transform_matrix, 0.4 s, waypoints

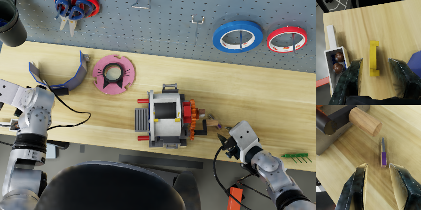R 233 -184 44, 52 56 -64, 73 -69 -1, 26. L 239 363 77, 12 62 -78, 98 -18 1, 32. Camera 105 -19 811, 23 3 -97, 14 -99 0
right matrix: 0.449 0.726 0.520 0.233 0.460 -0.687 0.562 -0.184 0.766 -0.013 -0.643 0.044; gripper: 0.026
left matrix: 0.134 0.984 0.120 0.239 0.763 -0.180 0.620 0.363 0.632 0.008 -0.775 0.077; gripper: 0.032

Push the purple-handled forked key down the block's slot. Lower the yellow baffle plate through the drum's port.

right matrix: 0.444 0.714 0.541 0.239 0.459 -0.700 0.547 -0.191 0.770 0.005 -0.638 0.047; gripper: 0.028
left matrix: 0.134 0.984 0.120 0.239 0.764 -0.180 0.620 0.363 0.632 0.009 -0.775 0.078
